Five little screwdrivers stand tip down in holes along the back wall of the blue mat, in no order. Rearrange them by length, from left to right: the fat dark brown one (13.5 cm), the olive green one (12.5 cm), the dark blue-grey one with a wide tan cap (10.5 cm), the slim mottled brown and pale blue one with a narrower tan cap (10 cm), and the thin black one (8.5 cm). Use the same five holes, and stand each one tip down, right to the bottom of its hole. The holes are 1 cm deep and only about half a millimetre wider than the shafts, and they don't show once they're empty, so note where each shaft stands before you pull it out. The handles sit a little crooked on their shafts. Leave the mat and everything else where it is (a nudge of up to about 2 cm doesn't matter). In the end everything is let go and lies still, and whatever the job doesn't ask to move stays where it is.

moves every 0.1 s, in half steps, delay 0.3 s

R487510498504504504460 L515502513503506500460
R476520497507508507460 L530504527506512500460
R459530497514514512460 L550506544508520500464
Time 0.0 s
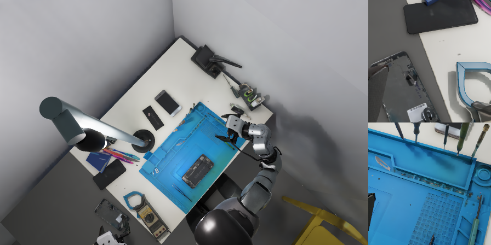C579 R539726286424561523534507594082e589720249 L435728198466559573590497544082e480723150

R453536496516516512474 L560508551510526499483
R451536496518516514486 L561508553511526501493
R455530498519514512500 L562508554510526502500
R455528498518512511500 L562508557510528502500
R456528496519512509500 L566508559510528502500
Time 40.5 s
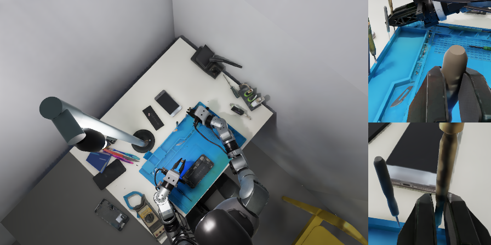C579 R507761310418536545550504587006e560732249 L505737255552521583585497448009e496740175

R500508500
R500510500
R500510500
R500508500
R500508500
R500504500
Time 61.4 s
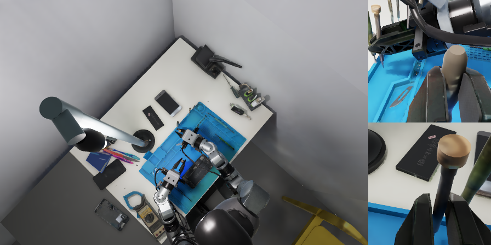C579 R495754286419536547549495587008e559739231 L505737255552521583585497448009e496740175

R534506550493496501493
R527506535493498501493
R514506530
R506506530
R503506530
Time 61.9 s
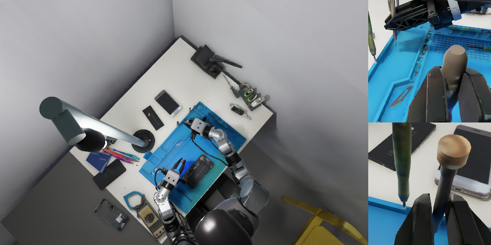C579 R504753296417539540542496591008e564736240 L505737255552521583585497448009e496740175

R504508526
R505506520
R503504519
R502502517
R500502518
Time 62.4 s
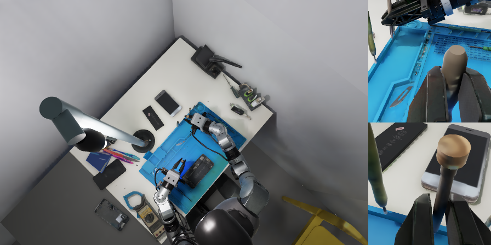C579 R504754301417539539541498591008e563735244 L505737255552521583585497448009e496740175

R500502518
R501502516
R505502512
R508500509
R508498509
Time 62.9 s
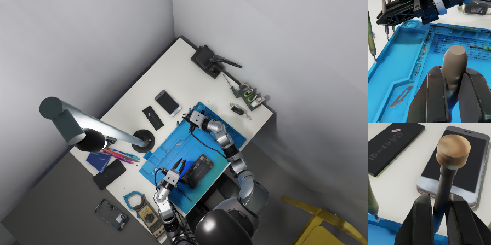C579 R502755303416539538541498591008e561734246 L505737255552521583585497448009e496740175

R508498509
R508498509
R505500506
R503500503
hold
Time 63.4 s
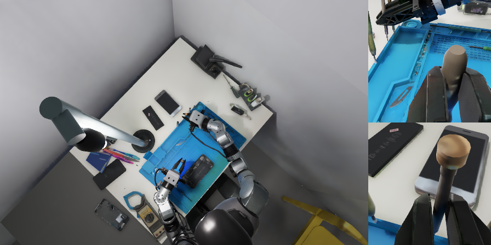C579 R502755304417540539541498591008e560733246 L505737255552521583585497448009e496740175

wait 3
R501500499
R501502499
hold
R501504499
R501506499
R501506499
R501508499
R501508499
